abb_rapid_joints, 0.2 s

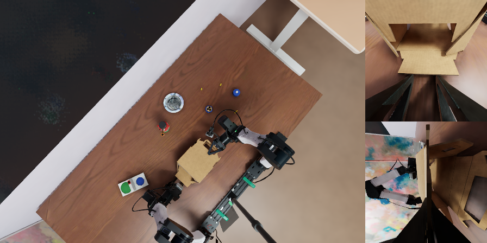R joints -1 99 32 -4 -74 19, 258 -97 92, 12 95 -27, -1 -27 -96, 3. L joints 5 117 49 -32 58 103, 272 137 13, 0 -85 -52, -100 1 -2, 41. Camera 358 -5 1345, 10 -9 -99, -75 -66 -1
T_ROB_R: MoveAbsJ [-0.8,99.0,32.5,-4.1,-74.1,19.1], vmax, fine, tool0;
T_ROB_R: g_MoveTo 3.2;
T_ROB_L: MoveAbsJ [5.2,116.7,48.9,-32.1,58.2,102.8], vmax, fine, tool0;
T_ROB_L: g_MoveTo 41.2;

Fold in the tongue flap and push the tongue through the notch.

T_ROB_R: MoveAbsJ [1.0,96.5,29.9,-0.5,-73.0,23.4], vmax, fine, tool0;
T_ROB_R: g_MoveTo 0.0;
T_ROB_L: MoveAbsJ [3.3,113.5,47.2,-31.6,57.2,100.2], vmax, fine, tool0;
T_ROB_L: g_MoveTo 40.4;
